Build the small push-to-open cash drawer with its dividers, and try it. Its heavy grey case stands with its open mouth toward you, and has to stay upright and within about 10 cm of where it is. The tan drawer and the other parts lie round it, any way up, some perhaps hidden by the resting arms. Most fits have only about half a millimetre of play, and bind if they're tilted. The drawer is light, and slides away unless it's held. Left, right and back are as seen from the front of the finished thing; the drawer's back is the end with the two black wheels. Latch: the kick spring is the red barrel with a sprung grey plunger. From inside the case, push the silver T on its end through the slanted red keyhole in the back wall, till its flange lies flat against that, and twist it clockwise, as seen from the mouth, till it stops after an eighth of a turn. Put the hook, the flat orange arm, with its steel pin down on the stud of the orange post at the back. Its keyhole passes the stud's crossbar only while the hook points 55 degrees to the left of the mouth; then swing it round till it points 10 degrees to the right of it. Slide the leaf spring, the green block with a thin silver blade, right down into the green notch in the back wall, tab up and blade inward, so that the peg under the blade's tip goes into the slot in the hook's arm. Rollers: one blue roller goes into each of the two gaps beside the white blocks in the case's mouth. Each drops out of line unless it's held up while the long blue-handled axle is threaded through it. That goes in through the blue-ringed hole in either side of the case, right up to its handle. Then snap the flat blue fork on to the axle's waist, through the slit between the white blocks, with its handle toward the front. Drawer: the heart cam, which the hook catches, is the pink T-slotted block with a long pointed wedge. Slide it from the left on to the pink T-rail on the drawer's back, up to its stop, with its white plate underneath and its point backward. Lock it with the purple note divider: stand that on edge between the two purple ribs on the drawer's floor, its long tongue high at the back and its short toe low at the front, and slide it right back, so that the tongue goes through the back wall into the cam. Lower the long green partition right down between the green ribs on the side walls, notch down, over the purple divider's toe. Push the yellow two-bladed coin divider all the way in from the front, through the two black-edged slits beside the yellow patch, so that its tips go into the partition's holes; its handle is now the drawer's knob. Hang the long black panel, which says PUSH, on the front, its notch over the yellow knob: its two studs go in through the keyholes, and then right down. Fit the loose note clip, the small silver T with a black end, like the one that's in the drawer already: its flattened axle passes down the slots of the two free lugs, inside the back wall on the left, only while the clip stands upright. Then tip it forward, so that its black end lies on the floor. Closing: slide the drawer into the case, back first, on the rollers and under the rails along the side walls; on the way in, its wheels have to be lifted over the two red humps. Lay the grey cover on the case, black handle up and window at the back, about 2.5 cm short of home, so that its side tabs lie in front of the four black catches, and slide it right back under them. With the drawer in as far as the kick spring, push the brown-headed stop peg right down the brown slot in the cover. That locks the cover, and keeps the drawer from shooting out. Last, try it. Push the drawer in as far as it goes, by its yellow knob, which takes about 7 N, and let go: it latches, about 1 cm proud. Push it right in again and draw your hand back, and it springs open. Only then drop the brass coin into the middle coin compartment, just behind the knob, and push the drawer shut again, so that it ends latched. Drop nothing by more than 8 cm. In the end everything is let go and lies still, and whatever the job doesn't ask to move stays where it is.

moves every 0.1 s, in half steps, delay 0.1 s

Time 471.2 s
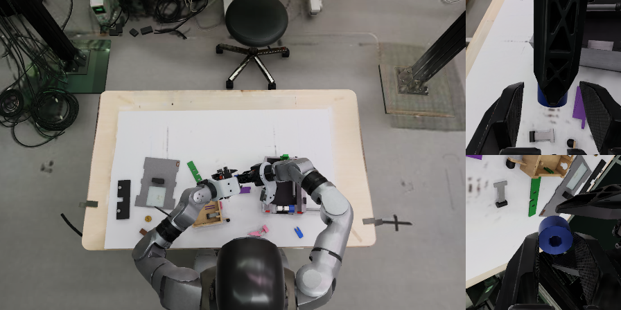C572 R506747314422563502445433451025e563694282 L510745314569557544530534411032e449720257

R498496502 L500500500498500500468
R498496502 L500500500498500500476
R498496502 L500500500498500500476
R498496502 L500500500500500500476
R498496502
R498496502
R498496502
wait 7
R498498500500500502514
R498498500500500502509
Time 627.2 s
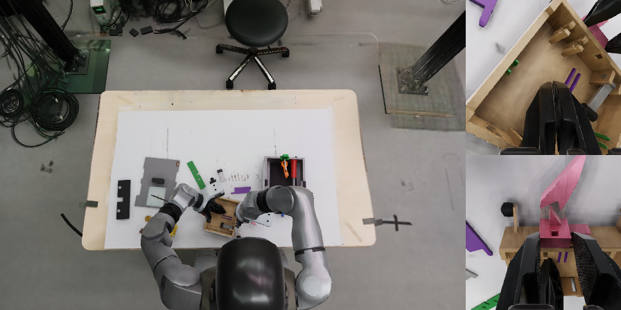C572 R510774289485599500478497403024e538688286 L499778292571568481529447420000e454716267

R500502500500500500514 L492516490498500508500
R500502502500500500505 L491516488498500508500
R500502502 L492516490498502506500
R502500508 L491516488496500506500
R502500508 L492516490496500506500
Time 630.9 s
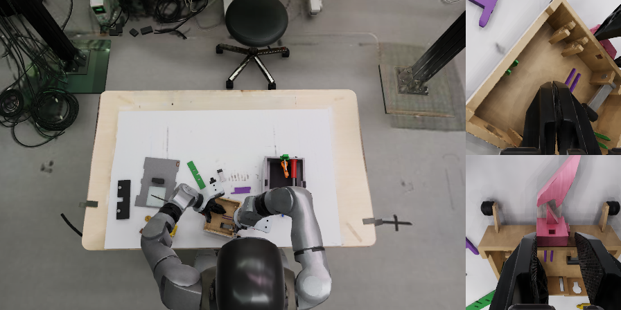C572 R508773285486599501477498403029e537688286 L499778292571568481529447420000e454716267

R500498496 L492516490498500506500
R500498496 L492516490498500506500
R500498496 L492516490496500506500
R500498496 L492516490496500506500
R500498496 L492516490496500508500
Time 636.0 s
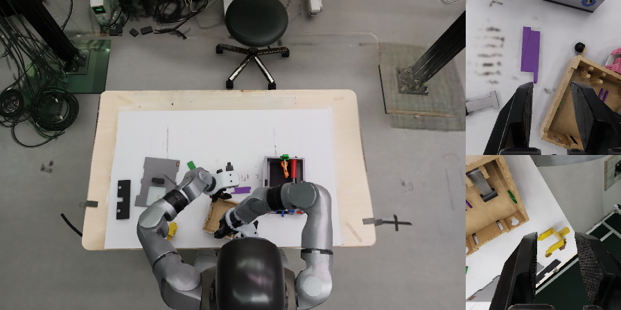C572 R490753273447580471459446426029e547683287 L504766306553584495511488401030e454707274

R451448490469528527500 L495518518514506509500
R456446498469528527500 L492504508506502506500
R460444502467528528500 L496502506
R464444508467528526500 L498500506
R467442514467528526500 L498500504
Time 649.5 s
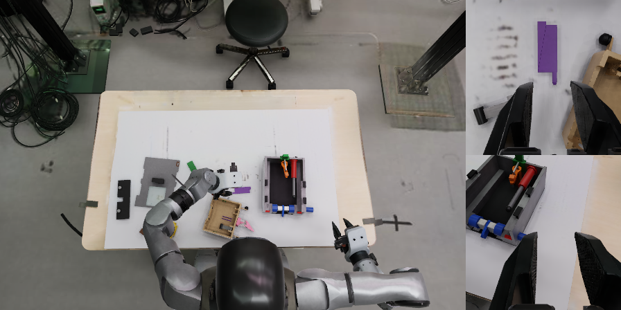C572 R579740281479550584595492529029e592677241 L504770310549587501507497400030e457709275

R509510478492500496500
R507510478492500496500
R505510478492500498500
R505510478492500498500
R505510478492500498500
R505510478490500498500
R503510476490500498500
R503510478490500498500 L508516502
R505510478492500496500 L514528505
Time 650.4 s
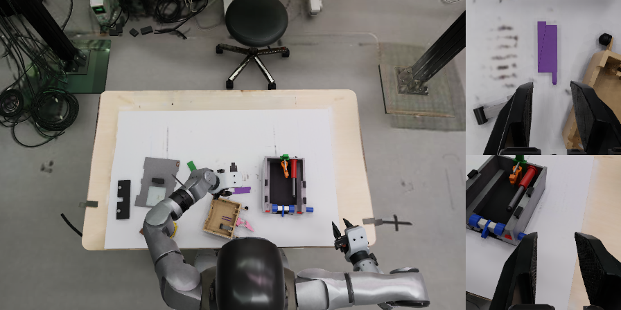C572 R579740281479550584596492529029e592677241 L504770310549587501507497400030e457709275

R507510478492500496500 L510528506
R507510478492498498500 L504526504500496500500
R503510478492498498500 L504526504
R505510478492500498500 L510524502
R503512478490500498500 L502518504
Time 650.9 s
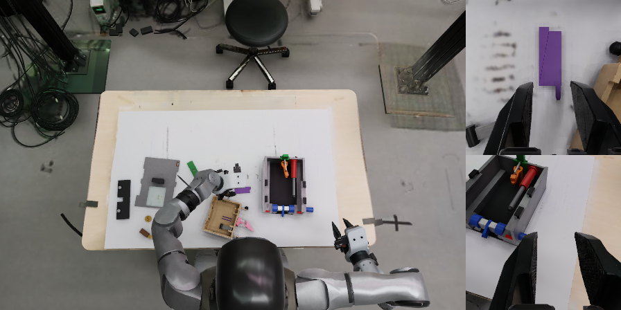C572 R579740281479550584595492529029e592677241 L507775310550587501508497400030e462712275

R503512478490500498500 L500516502
R505512476490500498500 L502516500
R505510478492500498500 L504516498
R505510478492500498500 L502516498
R505510478492500498500 L502516498
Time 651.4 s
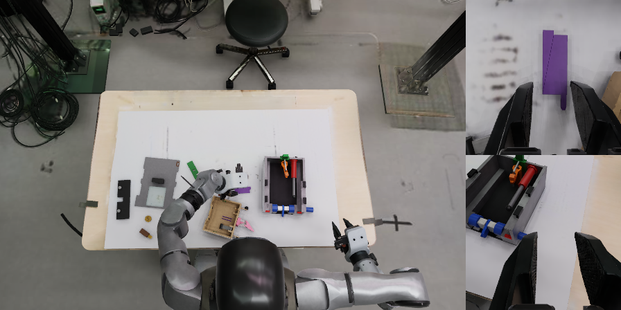C572 R579740281479550584595492529029e592677241 L509778311550587502508497400030e465713275

R503510476492500498500 L502514498
R503510476492498498500 L498510496
R503508482492498498500 L498506496
R501508484494498498500 L498504496
R503508486494500498500 L498504496
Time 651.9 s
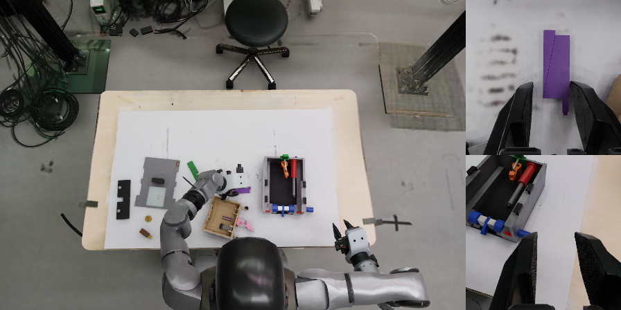C572 R579740280478551583595493529029e592677241 L509779311550587502508498400030e467714275

R505506486494500498500 L498504496
R501506486494500500500 L498504496
R503506486494500498500 L498504496
R505506486494500498500 L498504496
R503508486494500498500 L498504498
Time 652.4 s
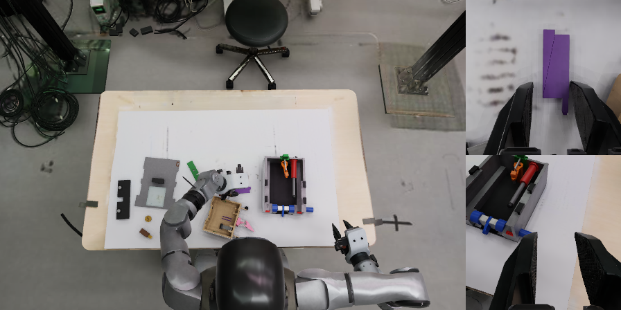C572 R579740280478551583595492529029e592677241 L509780311550587502508497400030e467714275

R505506486494500498500
R505506488494502498500
R505506488494500498500
R505506488494502496500
R505506486496500496500
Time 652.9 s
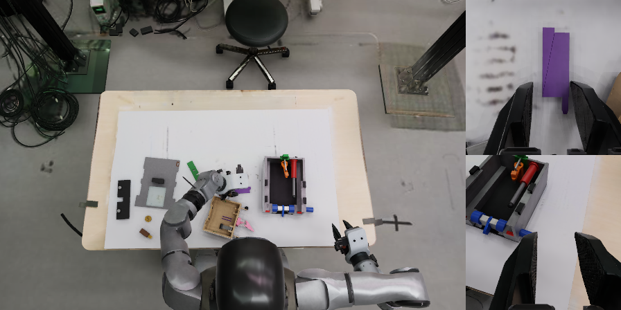C572 R579740280478551583595493529029e592677241 L509780311549587502508498400030e467714275

R505506486
R503506486
R501506486494500500500
R501506486494500500500
R503506486494500498500
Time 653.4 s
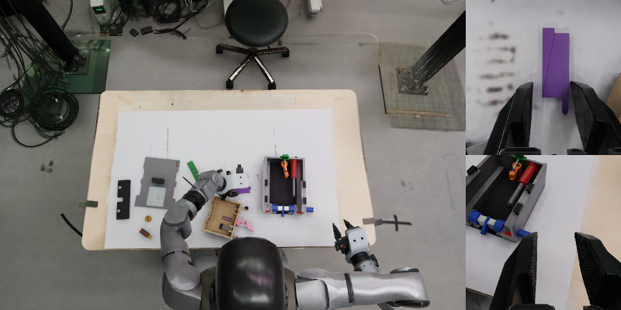C572 R579740280479551583595492529029e592677241 L509780311549587502508498400030e467714275

R503506486494500498500
R503508486494500498500 L500500498
R503506486494500498500 L500500496
R503506486494500498500 L500502496
R503506486494500498500
R503506486494500498500
R503506486494500498500
R503506486494500498500
R503506488
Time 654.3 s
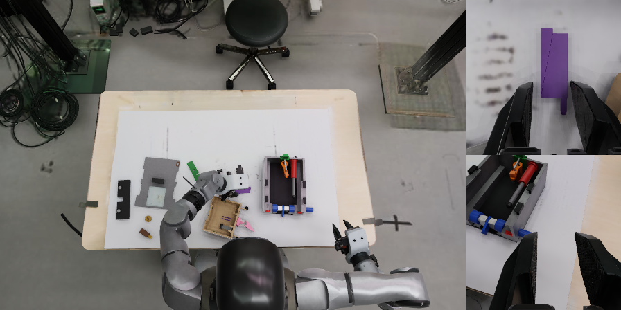C572 R579740280479552583595492529029e592677241 L509780311549587502508498400030e467714275

R504504492
R502502496
R502502496
R502502496
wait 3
L500500500498500500470
L500500500500500500470
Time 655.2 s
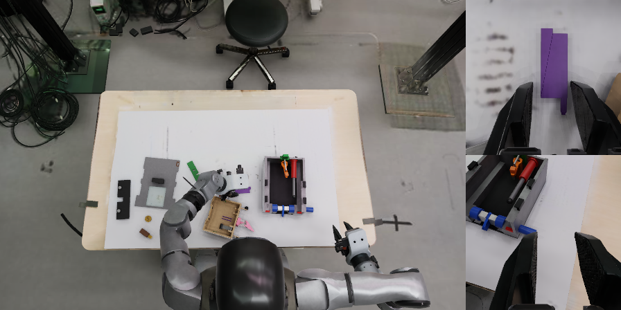C572 R579741279479553582595492529029e591677241 L509780311549587502508498400025e467714275

L500500498498500500479
L500500498498500500479
L500500498498500502479
hold
hold
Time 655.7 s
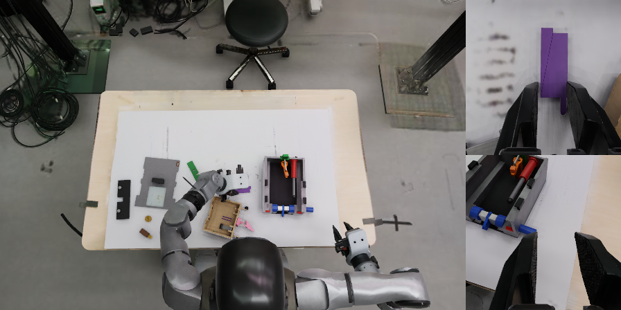C572 R579741279479553582595492529029e592677241 L509780311549587502508498400021e467714275

hold
hold
R482502507506488490494 L500480498500500500490
R465502516513478481494 L500462500500498498490
R453504520517468475500 L500454502495484488490
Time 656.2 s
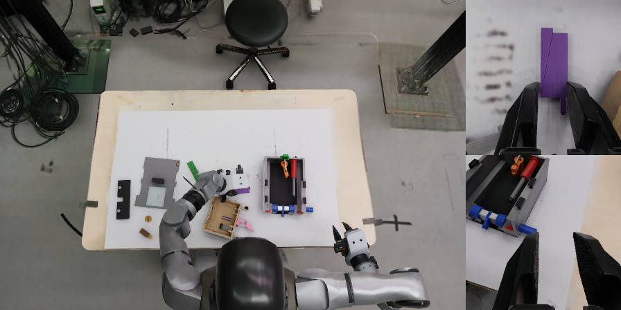C572 R578741279478553582594489532025e592677241 L508779310548588501509497400021e466714275

R449504524519466473500 L508454508495472478490
R449504524521466471500 L503458514493464474490
R449502524521466471500 L505462512493464474490
R447502523521466473500 L501462514493462474490
R449502524521468473500 L499462514493460474490
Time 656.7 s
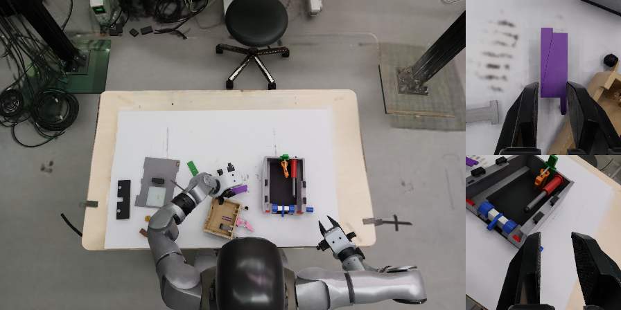C572 R568742283468547582579466550023e592679243 L506774309556583505529487405021e458713272

R447502527521468473500 L501460516493460472490
R447500527521466473500 L499460518495460474490
R447500527521466473500 L499460518495460474490
R449500526523466473500 L497460518495460474490
R447498529523468473500 L495460518495460474490
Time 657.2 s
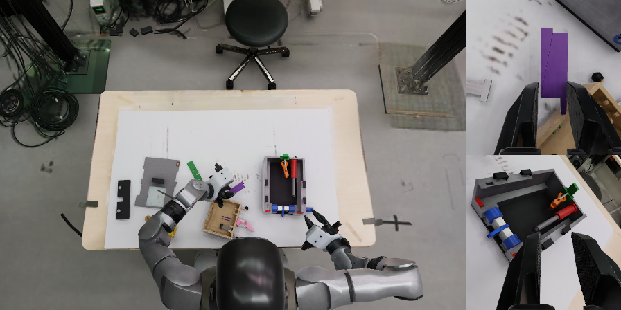C572 R558744287457544579556444561023e592681245 L504770309565574516552472419021e452715266

R447498529523468473500 L493458520495460474490
R447496529523468473500 L493460518495460474490
R447498529523466473500 L493458520495460474490
R447496529523466473500 L491460518495460476490
R447496531523466473500 L489460519495460476490
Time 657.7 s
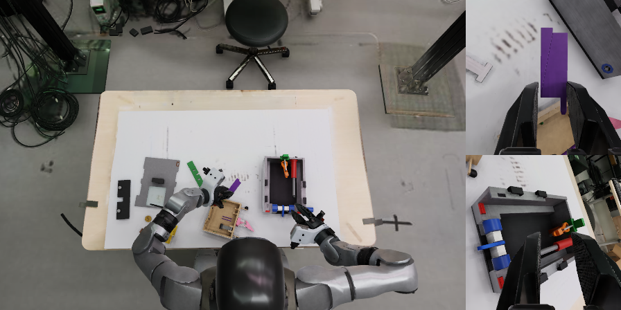C572 R546746292446544572524426563023e591684249 L503766309569565531568454443021e448718258

R445494531525466475500 L489458519495460476490
R447494531525468475500 L487458519495458476490
R447492531525468475500 L485462517495458476490
R447490533525468475500 L487462517495458476490
R445488533525466475500 L487458519497458476490
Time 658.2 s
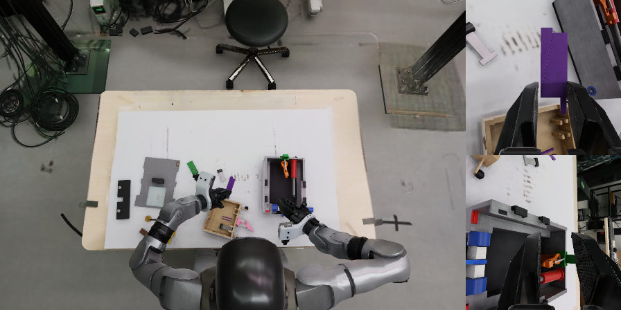C572 R537748296439546564496417556023e590688254 L500762309568560543574441466021e447721251

R445488533525466475500e489520523 L485460517495458476490
R447488533527468475500e487522525 L485460515495458476490
R448486537527468475500 L483462515495458476490
R448486541529468475500 L487470513499472484490
R450486538527468477500 L491476514502486492490
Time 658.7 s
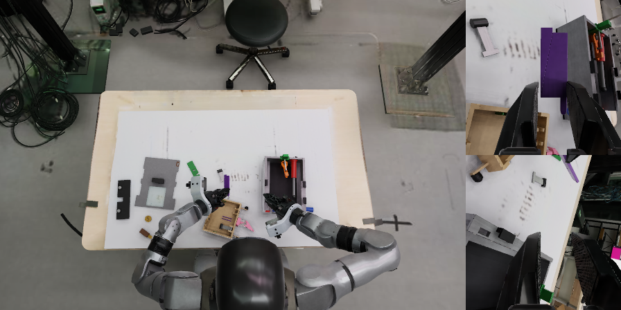C572 R526749300433551554467415540023e587692260 L498758309562553558569429492021e448724243

R452488536527468475500 L495482512504494498490
R448488535525468475500 L494486510
R447488533525468477500 L494488508
R447488533525468477500 L496488508
R451486532525470479500 L496488508
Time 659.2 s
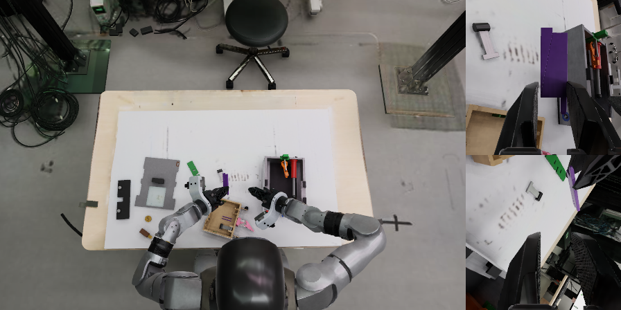C572 R516750305432558545443420516023e581694268 L498757310561553560569427494021e449725242

R455484532521474481500 L496488508
R463484528519480485500 L496488508
R475480523514488493500 L496488508
R475478521512488495500 L496490506
R473476521512488497500 L496494504
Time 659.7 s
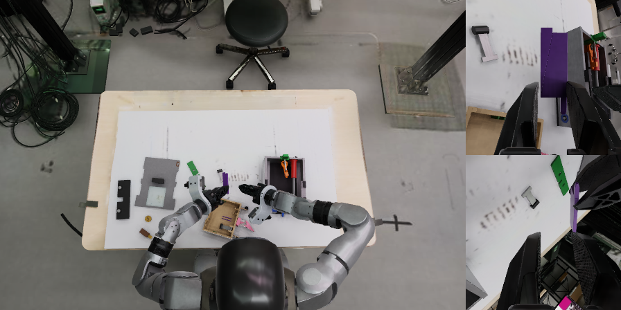C572 R510752308433564538431428499023e575694275 L498756310560552561568427494021e449725242

R471476521514488497500 L498496502
R475476521514490497500
R473474521512490499500
R473474521512490499500
R473476521512490499500
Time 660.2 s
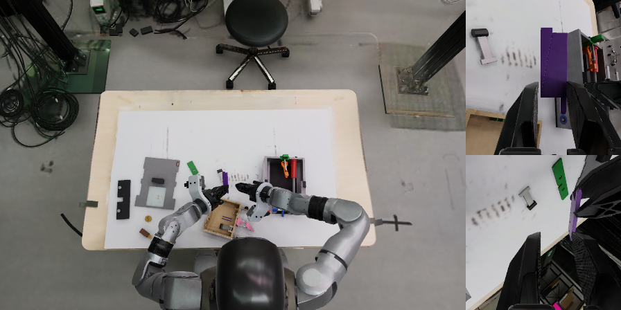C572 R508752309434566536427432491023e572694277 L498755311560551561568427494021e448725242

R477474519510494500500
R479472517510496504500
R483472515508498506500
R481472515508498506500
R481472515508498506500
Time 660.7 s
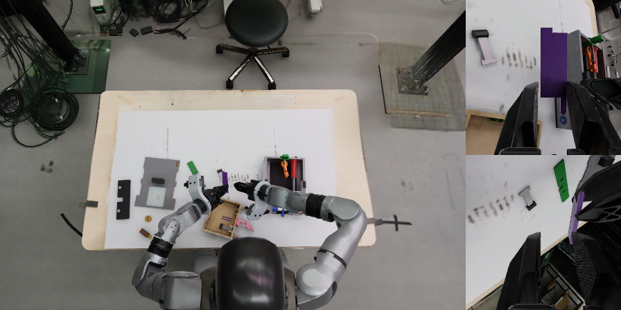C572 R507753310435567535426434488023e571694278 L497755311560551561568427494021e448725242

R481472515508498506500
R483470515508500508500
R483470515508500508500
R483470515508500508500
R483472515506498506500
R483472515506498506500
R485472515506500506500
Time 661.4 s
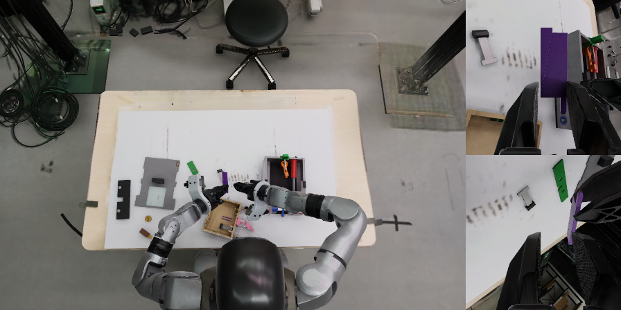C572 R507752310435567535426434487023e571694278 L497755311560551561568427494021e448725242

R483470515506500508500
R483470515508500508500
R481468521506498508500e492490506
R477464531502494506500e487484513
R480464535500494506500e483482515
R477466527500496508500e486486511
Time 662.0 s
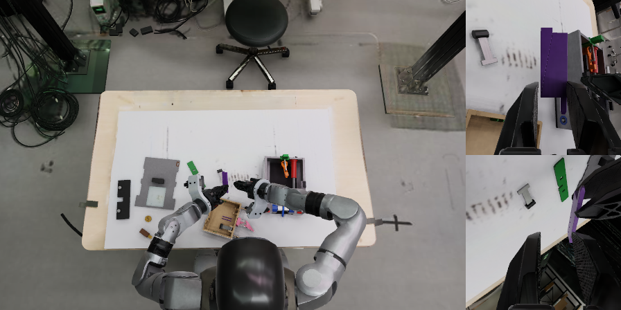C572 R507752311435568533425435486023e570693279 L497755311560551561568427494021e448725242

R479466521504498508500
R479468515506498508500
R479468515506500508500
R479468515506500508500
R479468515506500508500
R479468515506500510500
R479468515506500510500
R479468515506500510500
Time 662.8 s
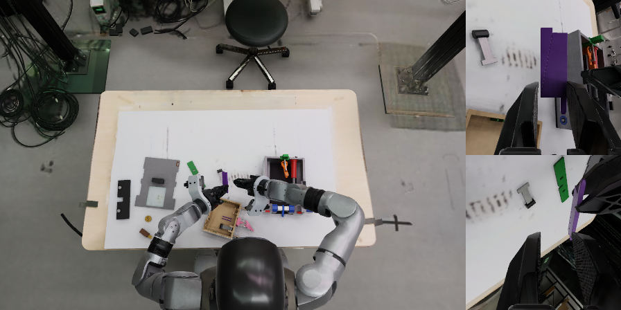C572 R506752313434569531425435487023e569692280 L497755311560551561568427494021e448725242

R481468515506500508500
R481468515506500508500
R483474513506500506500
R485476513506500506500
R484476511506500506500
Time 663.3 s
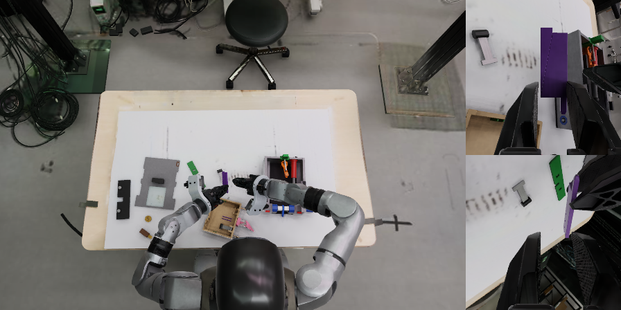C572 R506751313434568532426434486023e569692280 L497755311560551561568427494021e448725242

R484476511504498506500
R486478511504498506500
R486478511504498504500
R486478511504500506500
R486478509504500504500
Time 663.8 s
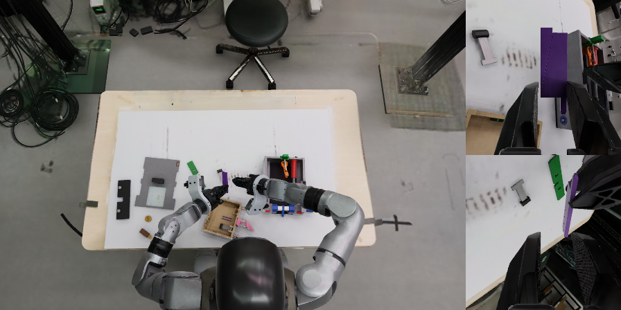C572 R506751313433567532426434486023e569692280 L497755311560551561568427494021e448725242

R486478509504500506500
R486478509504500506500
R486478511504500506500
R486478511504500506500
R488480511504500506500
R486478511504500506500
R488480511504500504500
R488480511504500504500
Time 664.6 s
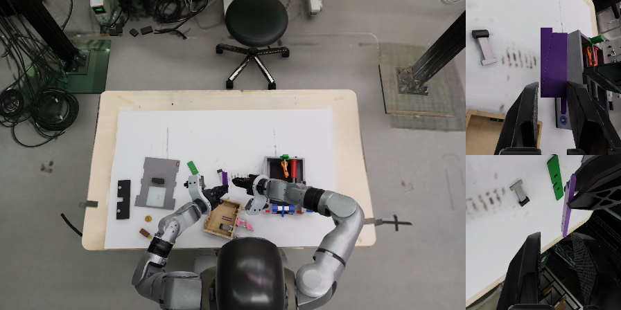C572 R505750313433567532427434486023e569692280 L497755311560551561568427494021e448725242

R481480515506500506500
R475480517506500506500
R473480521506500508500
R475480523506502508500
R473478521506500508500
R475480521506502508500
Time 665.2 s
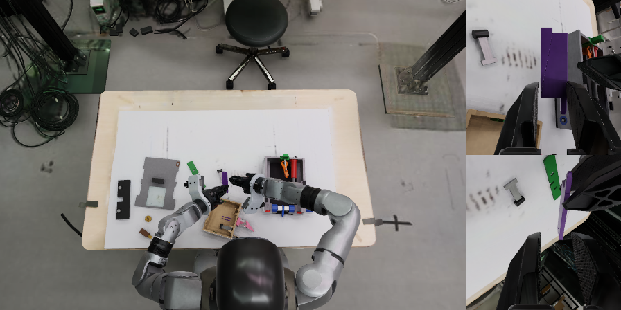C572 R503751314432566532427433485023e567693281 L497755311560551561568427494021e448725242

R479480519506500508500
R483478517506502506500
R487480513504500506500
R486480511
R486478509504500506500
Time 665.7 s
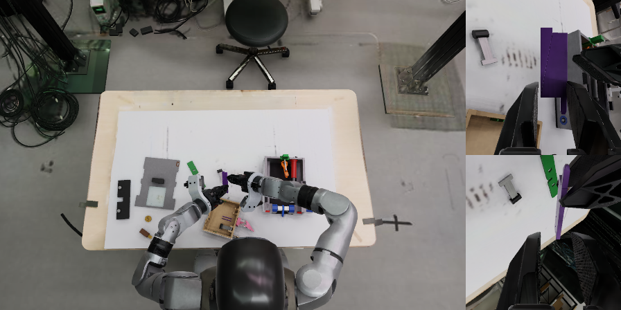C572 R501751316432565533428433484023e565694281 L497755311560551561568427494021e448725242

R486480509
R486478509
R488480511
R488480511
R488480511
R488480509
R488480511
R488480509
R488480509
R480486511
R477492513502500504500
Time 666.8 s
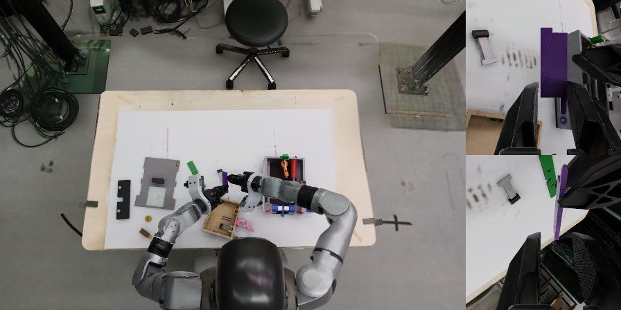C572 R501751316431565533428432484023e565694281 L497755311560551561568427494021e448725242

R477494517
R481494517
R479494513
R483492513
R482492511
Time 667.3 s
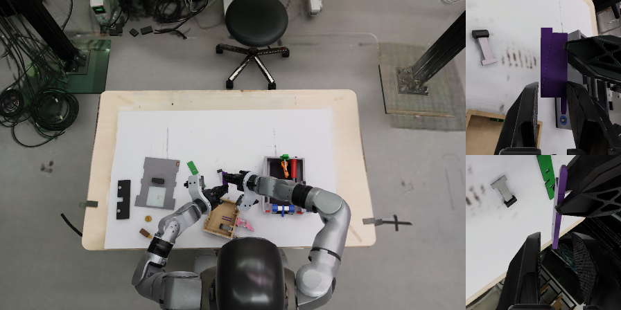C572 R498753317431565533428432484023e562695282 L497755311560551561568427494021e448725242

R482494511
R484492511
R488488509
R490486508
R490484506
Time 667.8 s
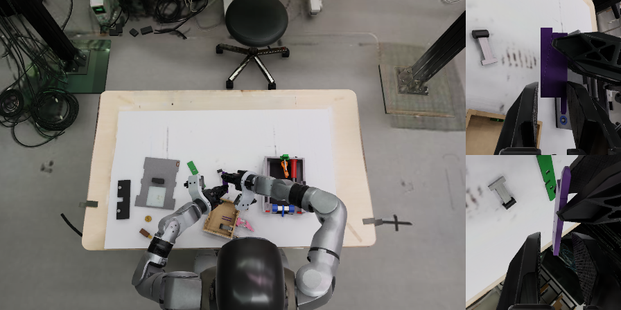C572 R497754318431565533428432484023e560696283 L497755311560551561568427494021e448725242

R490484506
R490484506
R490486506
R490484506
R490484508
R490484508
R490484508
R490484506
R490484506
R492488506502500502500
R494490506
R494490506
R494488504
R494488504
R494490506
R494488506
R494488506
R494488506
R494488506
R494488506
R494488506
R494488506
R494488506
R494488506
R496490506
R498494504
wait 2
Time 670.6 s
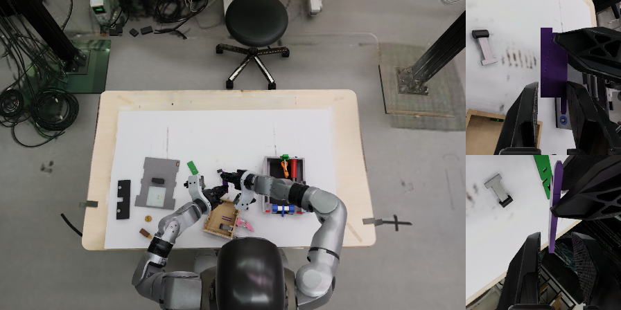C572 R496753318431564533428432484023e560696283 L497755311560551561568427494021e448725242

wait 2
R500498502500500500476
R498498502500500500476
R500500502500500498490
R496498500
R496498498
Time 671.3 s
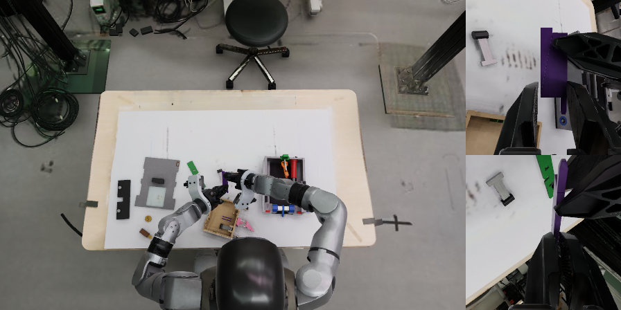C572 R496753318432565534428433484003e560696283 L497755311560551562568427494021e448724242

R496498498
R496498498
R496498498
R496498498
R496498498
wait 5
L500502500500500500514
L500502500500500500509
L500502500500500500507
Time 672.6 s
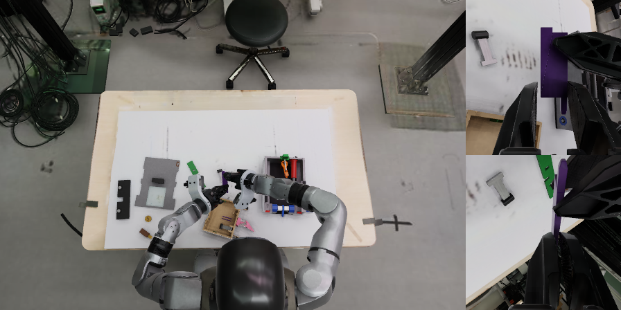C572 R496753318431565533428432483003e560696283 L497755311560551561568427494026e448724242

R508506504 L500496502
R510506506 L500496502
R508506504 L500496502
R508506502 L500496504
R508506502 L500496504
R508506502 L492488494
R508506504 L485480487
R508506504 L487480489
R508506504 L496484498
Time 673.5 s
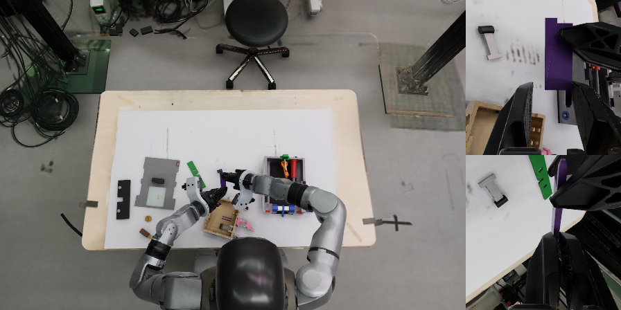C572 R495752318431564533429432483003e559696283 L496755309560552561569428495030e447724240

R508506502 L500490502
R506504502 L498494502
R506504500 L500494502
R506504500 L500496502
R506504502 L500496502
R506504502 L500494502
R506504502 L500496502
R506504500 L500496502
R506504500 L500496502
R504504500 L500496502
R504504500 L500496502
R504504500 L500496502
R510502492502496496497 L490492494
R515502483502492494497 L483488489504502502500
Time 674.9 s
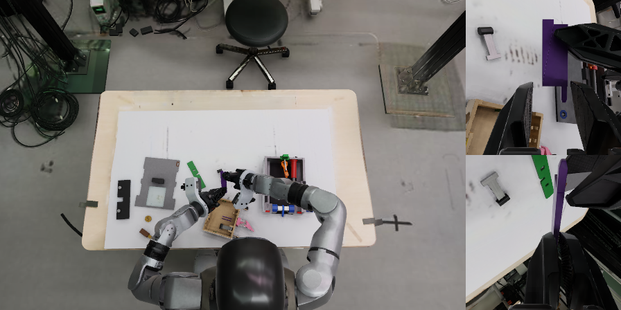C572 R496752318431565533428432483003e560696283 L495753308560552561568427494030e446723239

R517502479504488492497 L479488487
R511500479504488492497 L486490491
R509500482504490494497 L488492493
R507502484504490494497 L490494492502500502500
R507502486504492494497 L490494492
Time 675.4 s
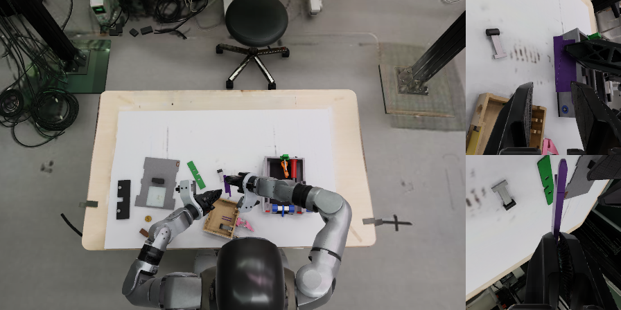C572 R498752315432567530427435478003e562694282 L492752306560551562569428493030e444721237

R509500488504492494497 L488494493
R509500488504492494497 L486494495502500502500
R506500492502494496497 L492496494
R504502494 L496496498
R504502498
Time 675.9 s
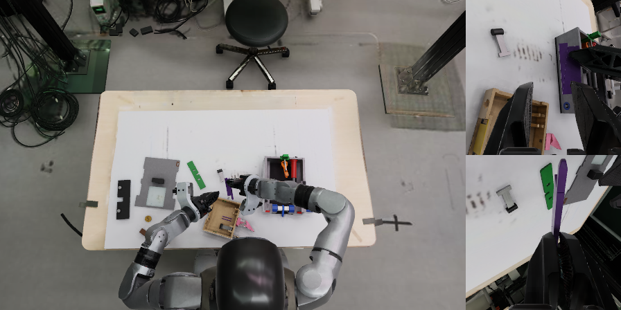C572 R499752312432568528427437474003e564693282 L490751305559551562570429492030e442720235

Le506506498
Le506506498
hold
L496506498
L496504498
